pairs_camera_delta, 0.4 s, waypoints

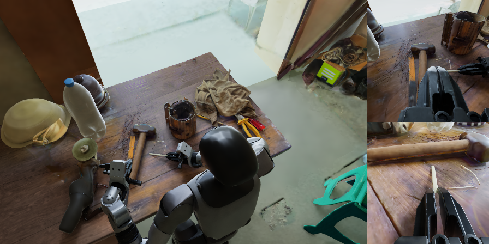R -62 142 1063, -92 -3 39, 26 -79 56, 5. L -186 140 891, 19 -59 78, 98 15 -12, 0. Camera 973, 0 -58 -82

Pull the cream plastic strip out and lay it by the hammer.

R: position x=+0 y=+1 z=-1 rotation rx=-0.3 ry=-0.2 rz=-0.3 grip=-5 | L: position x=+0 y=+0 z=+0 rotation rx=+0.1 ry=+0.1 rz=+0.1
